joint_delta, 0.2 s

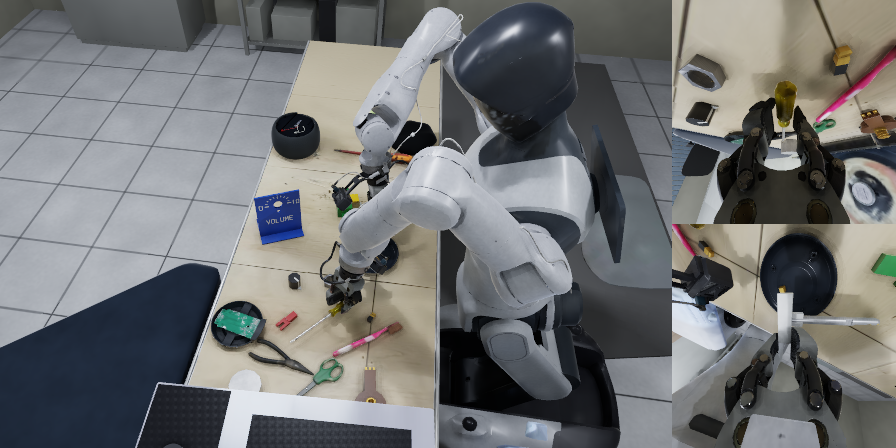R joints 48 -61 -37 -113 68 31 50, 294 -44 130, -16 28 -95, 35 -88 -32, 17. L joints -56 -86 67 -116 30 -29 -18, 367 187 43, 16 20 -97, -75 66 1, 22. Camera 291 835 1122, 9 -64 -76, -99 -15 1

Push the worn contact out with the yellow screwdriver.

R500500500500500500500483 L515496504503498518490478
